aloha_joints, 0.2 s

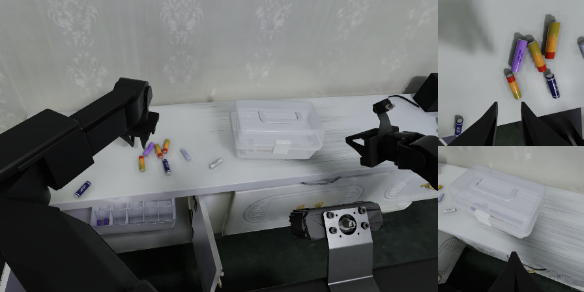R joints -86 81 93 -134 -87 -33 30, 506 -286 517, 77 27 -58, 34 -94 1, 0. L joints 79 -35 -85 78 83 26 -87, 649 218 404, 0 0 -100, -29 -96 0, 27. Torso joints 274. Base. Camera 80 194 1022, 64 -22 -73, -20 -97 12
[1.383, -0.618, -1.483, 1.363, 1.448, 0.448, -1.510, 0.27, -1.494, 1.421, 1.622, -2.343, -1.522, -0.582, 0.519, 0.00, 0.274, 0.000, 0.000, 0.000]

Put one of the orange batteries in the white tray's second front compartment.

[1.380, -0.618, -1.484, 1.362, 1.448, 0.448, -1.510, 0.28, -1.494, 1.421, 1.622, -2.343, -1.522, -0.582, 0.519, 0.00, 0.274, 0.000, 0.000, 0.000]
